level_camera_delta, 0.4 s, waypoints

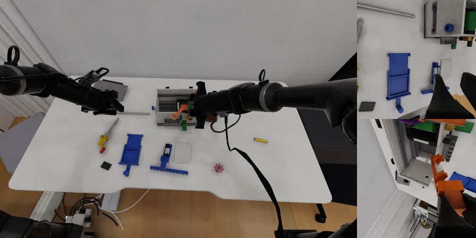R 27 480 358, -58 71 40, -3 48 -88, 20. L -207 478 349, 50 84 20, 86 -51 0, 28. Camera 684, 0 84 54, 100 0 0

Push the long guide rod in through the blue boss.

R493492506523488479480 L460501504504493516500
